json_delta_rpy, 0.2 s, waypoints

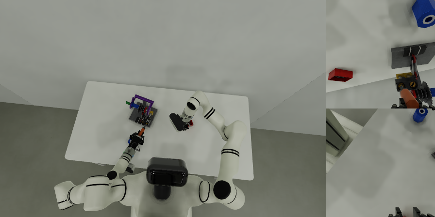R 353 -104 192, -8 12 -99, 86 52 0, 25. L 307 139 176, 83 -31 -46, 41 90 13, 20. Camera 19 3 1282, 38 0 -92, 3 -100 1

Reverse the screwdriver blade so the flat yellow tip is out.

{"right": {"rotation": {"roll": 0.2, "pitch": -0.2, "yaw": -0.2}, "grip": 0.44}, "left": {"position": {"x": 0.1, "y": 2.1, "z": -0.2}, "rotation": {"roll": -22.1, "pitch": 10.9, "yaw": 10.9}, "grip": 0.00}}
